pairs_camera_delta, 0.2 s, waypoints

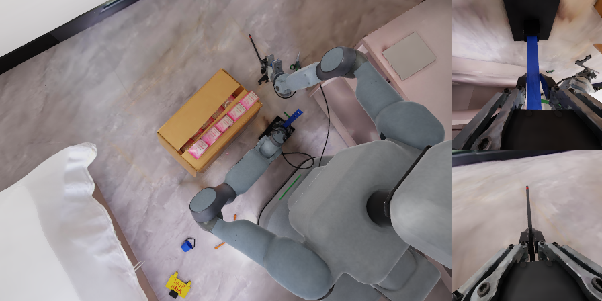R 210 -521 1314, -28 -65 71, 93 -36 4, 9. L 312 -138 1132, 47 -43 77, -75 -66 8, 26. Camera 1285, 0 -13 -99

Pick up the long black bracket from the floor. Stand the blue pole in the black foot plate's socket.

R: position x=+0 y=+0 z=+0 grip=-9 | L: position x=+0 y=+4 z=+18 rotation rx=-0.2 ry=+0.0 rz=+0.0 grip=-26
